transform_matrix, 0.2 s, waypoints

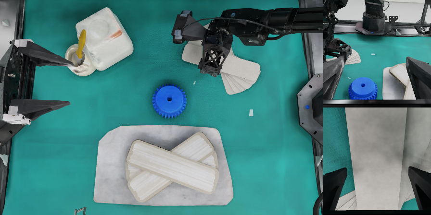R 156 -141 23, 0 -1 -100, 96 -29 0, 70. L -4 183 304, -1 -100 -6, -100 0 5, 70. Camera -153 3 811, 20 0 -98, 1 -100 0
right matrix: 0.292 0.956 0.000 0.156 0.956 -0.292 -0.006 -0.141 -0.005 0.002 -1.000 0.023; gripper: 0.070
left matrix: 0.048 -0.999 -0.006 -0.004 -0.058 0.004 -0.998 0.183 0.997 0.048 -0.057 0.304; gripper: 0.070

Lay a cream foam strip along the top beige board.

right matrix: 0.285 0.958 0.000 0.156 0.958 -0.285 -0.015 -0.143 -0.014 0.004 -1.000 0.022; gripper: 0.045
left matrix: 0.047 -0.999 -0.006 -0.004 -0.057 0.004 -0.998 0.183 0.997 0.048 -0.056 0.304
